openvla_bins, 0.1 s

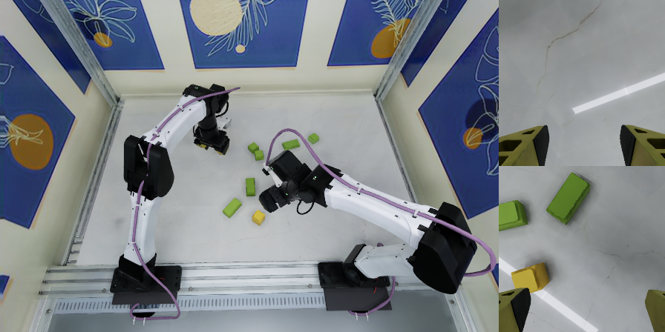R 86 82 806, -26 16 95, 81 -50 30, 82. L -124 -57 910, 2 51 86, 92 33 -22, 50. Camera 851, -1 -51 -86

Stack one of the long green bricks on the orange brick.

116 130 127 123 129 122 226 128 128 128 128 128 128 138
